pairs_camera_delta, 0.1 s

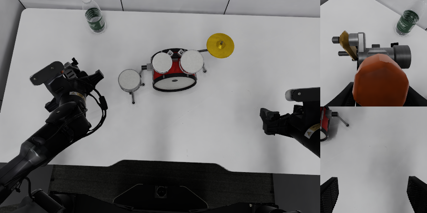R 290 13 609, -7 -33 94, 99 -9 5, 76. L -233 -71 696, -24 -46 85, 84 -54 -5, 45. Camera 864, 0 -27 -96

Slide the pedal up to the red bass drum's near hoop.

R: position x=+0 y=+0 z=+0 rotation rx=+0.1 ry=+0.1 rz=+0.0 grip=-1 | L: position x=+33 y=+17 z=-9 rotation rx=-0.1 ry=+2.1 rz=+5.5 grip=-45
